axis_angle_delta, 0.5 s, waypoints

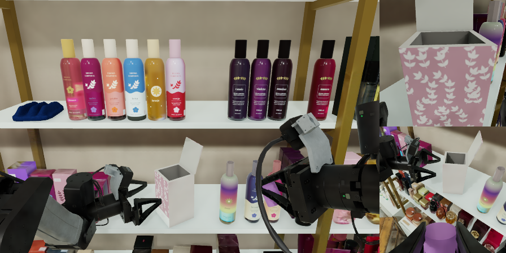R 239 -141 279, 71 60 -38, 64 -77 -1, 26. L 485 99 101, 52 -86 0, -86 -52 0, 97. Camera -124 -7 498, 95 -1 -32, -1 -100 0

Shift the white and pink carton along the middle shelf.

right position: 0.0 0.0 0.0; gripper: 0.0
left position: 2.7 -5.7 -1.7; rotation: 0.00 0.79 -0.62 1.4; gripper: 9.8
